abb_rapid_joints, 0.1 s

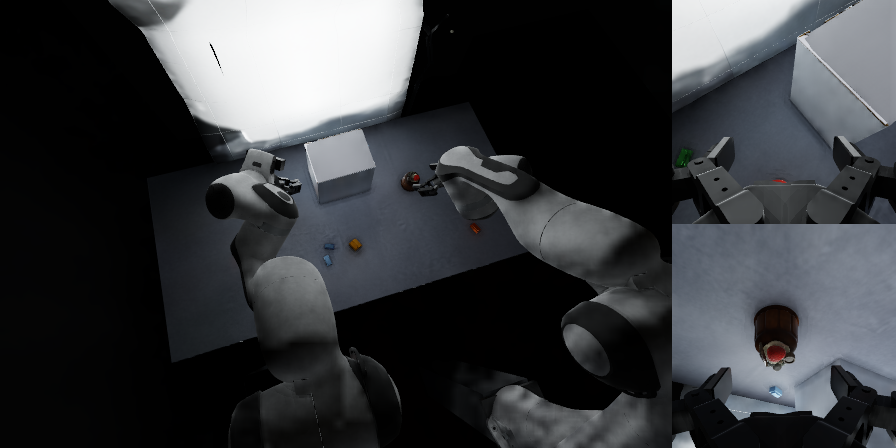R joints 3 33 -2 -109 71 161 40, 711 -234 103, 49 31 -81, -54 84 0, 85. L joints -9 38 10 -90 -53 148 29, 798 194 180, 47 -36 -81, -59 -81 1, 85. Camera 356 166 1009, 30 -9 -95, -29 -96 0
T_ROB_R: MoveAbsJ [3.1,32.6,-1.7,-108.7,70.5,160.5,39.7], vmax, fine, tool0;
T_ROB_R: g_MoveTo 85.0;
T_ROB_L: MoveAbsJ [-9.2,38.5,9.7,-89.7,-53.5,148.1,28.9], vmax, fine, tool0;
T_ROB_L: g_MoveTo 85.0;

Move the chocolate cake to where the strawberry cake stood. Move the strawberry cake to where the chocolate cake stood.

T_ROB_L: MoveAbsJ [-9.5,35.3,10.7,-98.3,-53.1,151.1,30.0], vmax, fine, tool0;
T_ROB_L: g_MoveTo 84.7;
